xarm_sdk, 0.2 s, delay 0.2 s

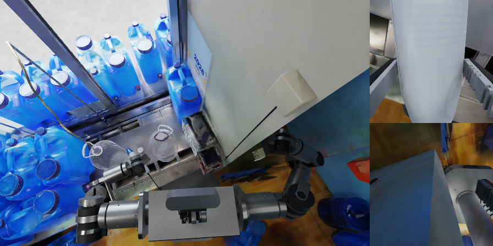R 302 -438 365, 2 0 -100, -100 -2 -2, 78. L 262 332 114, -2 11 -99, 62 -77 -10, 53. Camera 70 20 1469, 35 -1 -94, -6 -100 -1
right.set_servo_cartesian([302.4, -438.0, 365.5, -178.8, 0.1, -88.7])
right.set_gripper_position(845)
left.set_servo_cartesian([262.0, 331.9, 113.9, -174.5, -2.8, 38.6])
left.set_gripper_position(580)

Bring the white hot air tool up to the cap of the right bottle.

right.set_servo_cartesian([302.4, -438.0, 365.5, -178.7, 0.0, -88.7])
left.set_servo_cartesian([288.0, 340.4, 68.3, -174.8, -3.0, 38.9])
left.set_gripper_position(132)
